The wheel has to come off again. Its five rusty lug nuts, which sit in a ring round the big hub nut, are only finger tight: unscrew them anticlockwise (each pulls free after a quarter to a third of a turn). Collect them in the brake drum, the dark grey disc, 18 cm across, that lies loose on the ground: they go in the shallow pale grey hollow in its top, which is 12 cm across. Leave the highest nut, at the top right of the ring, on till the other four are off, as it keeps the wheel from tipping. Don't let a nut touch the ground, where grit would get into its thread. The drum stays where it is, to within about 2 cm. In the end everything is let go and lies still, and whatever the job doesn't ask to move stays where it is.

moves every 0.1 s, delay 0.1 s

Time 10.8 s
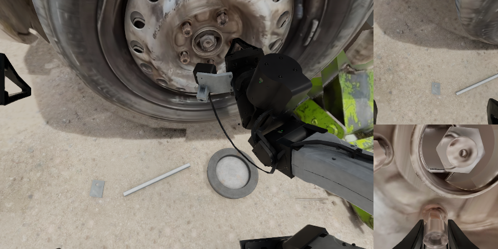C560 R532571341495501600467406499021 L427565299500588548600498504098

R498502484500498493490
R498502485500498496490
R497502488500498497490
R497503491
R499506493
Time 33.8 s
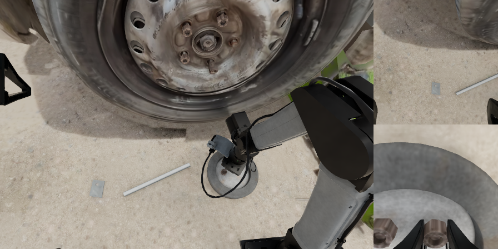C560 R547670306496599510555493583021 L427565299500588548600498504098

R501509486491501502490
R501509486492501501490
R501509486492501501490
R501509486492501501490
R501509486492501501490
R501509486492501501490
R501509485492501501490
R501509486492501501490
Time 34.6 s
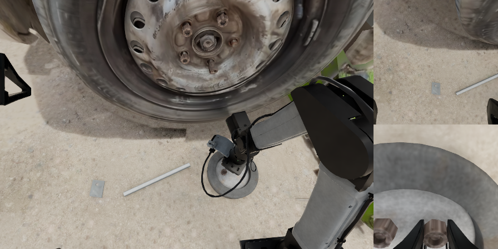C560 R547670306496599510556494583021 L427565299500588548600498504098

R501509486492501501490
R501509486492501501490
R501509486493501501490
R501509486493501502514
R501509486493501501513
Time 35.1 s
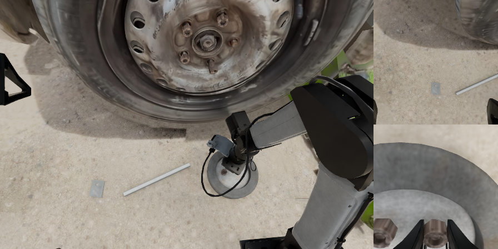C560 R547670306496600509556494583021 L427565299500588548600498504098

R501509486493501501511
R499509484493500502500
R500509484493500502500
R500509484492500501500
R500497481494502502500
R499485480497503502500
R497470480504508503500
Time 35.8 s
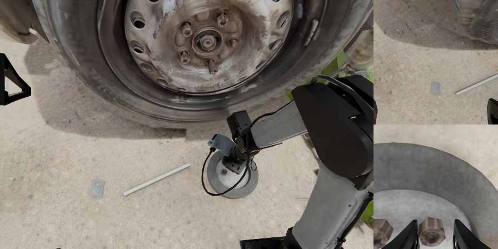C560 R548670305496600509558495581033 L427565299500588548600498504098

R493457486510511504500
R488452493515514505500
R488453497516516505500
R488457496515517505500
R489458497515518506500
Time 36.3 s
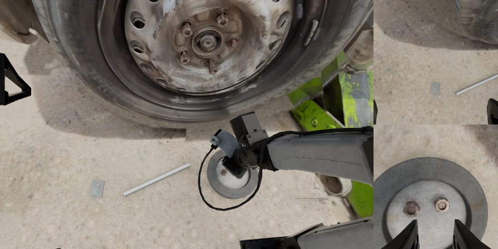C560 R542650303491594532569483571033 L427565299500588548600498504098

R489459498515518506500
R489460500515518507500
R488460502516518507500
R489461503516519508500
R489461505516519508500
